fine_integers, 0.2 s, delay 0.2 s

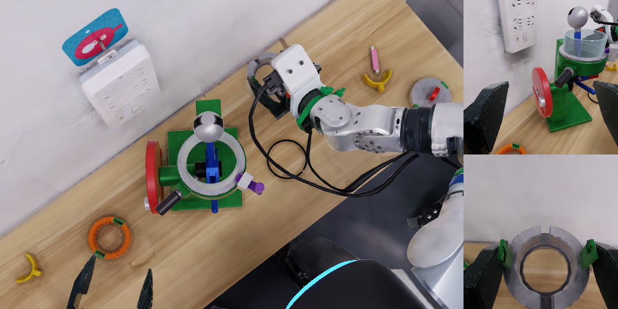R 356 -183 151, 87 4 -49, 4 -100 1, 63. L 226 167 244, 62 -78 -5, -78 -62 0, 69. Camera 127 59 1050, 17 -12 -98, -60 -80 0
35619,-18294,15105,-26955,-646,-15775,6288,22562,16710,24419,17371,-8392,16462,6937

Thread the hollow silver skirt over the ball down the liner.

33779,-15310,21743,-25199,-4660,-14633,5058,22559,16708,24428,17363,-8389,16463,7046
